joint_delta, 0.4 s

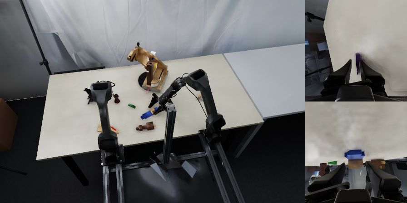R joints 24 128 -64 72 61 38, 257 8 29, -29 74 -61, -93 -37 0, 59. L joints -3 124 -64 76 39 -43, 433 411 20, 36 60 -71, -27 -66 -70, 21. Camera -560 166 1146, 62 -12 -78, -18 -98 0

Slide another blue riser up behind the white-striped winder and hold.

R500500500500500500501 L501504500484496509491
